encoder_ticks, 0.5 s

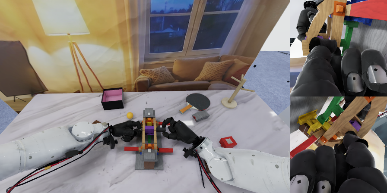R joints -33 -49 -29 -72 11 -38 -58, 464 -84 121, 3 97 -25, -100 2 -3, 13, tips -50 -118 188, -40 -138 195, -50 -116 104, -25 -109 113, -14 -106 107. L joints 34 -54 12 -64 -65 -20 -18, 466 17 100, -22 -97 10, 65 -22 -73, 0, tips -9 132 200, -4 126 193, -23 116 122, -2 109 119, 11 106 112. Camera 164 -9 619, 72 1 -69, 0 -100 -2
1667,1495,1723,1225,2169,1621,1392,13,-50,-118,188,-40,-138,195,-50,-116,104,-25,-109,113,-14,-106,107,2431,1428,2182,1323,1305,1821,1840,0,-9,132,200,-4,126,193,-23,116,122,-2,109,119,11,106,112

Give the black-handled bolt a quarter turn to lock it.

1667,1495,1723,1225,2169,1623,1391,0,-50,-118,188,-40,-138,195,-50,-116,104,-25,-109,113,-14,-106,107,2430,1425,2181,1330,1305,1819,1832,0,-10,132,200,-4,126,193,-23,116,122,-2,109,119,11,106,111
